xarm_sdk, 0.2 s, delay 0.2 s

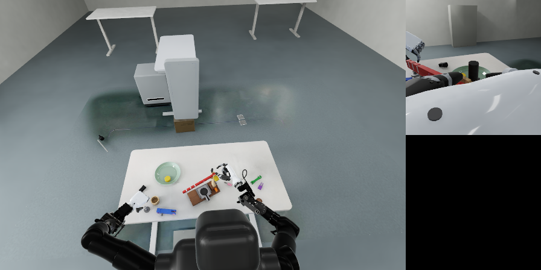R 504 -62 233, 34 94 -1, 94 -34 1, 28, tips -26 117 185, -32 169 206, -38 125 157, -59 130 148, -79 136 140. L 368 421 80, 1 0 -100, 86 -51 1, 37, tips 9 113 197, 11 183 203, 23 127 151, 45 133 146, 66 138 140. Camera -45 34 1238, 65 -2 -76, -5 -100 -2
right.set_servo_cartesian([503.6, -61.6, 232.9, 147.8, -89.1, 102.3])
right.set_gripper_position(247)
right.move_thumb(-26.4, 116.7, 185.5)
right.move_index(-32.1, 168.7, 206.4)
right.move_middle(-38.2, 124.8, 157.0)
right.move_ring(-58.6, 130.3, 148.2)
right.move_little(-78.9, 136.4, 140.3)
left.set_servo_cartesian([367.7, 421.1, 80.5, 179.6, -0.2, 59.6])
left.set_gripper_position(335)
left.move_thumb(9.4, 112.8, 196.7)
left.move_index(11.2, 182.7, 203.1)
left.move_middle(22.9, 127.2, 150.8)
left.move_ring(44.6, 132.9, 145.6)
left.move_little(65.9, 137.6, 140.2)

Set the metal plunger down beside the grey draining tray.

right.set_servo_cartesian([503.6, -61.5, 232.7, 142.7, -89.2, 107.4])
right.set_gripper_position(290)
right.move_thumb(-26.4, 117.3, 185.2)
right.move_index(-32.2, 167.9, 206.3)
left.set_servo_cartesian([361.5, 425.1, 69.3, 180.4, 0.0, 60.0])
left.set_gripper_position(366)
left.move_thumb(9.5, 113.3, 196.6)
left.move_index(11.2, 182.1, 203.1)
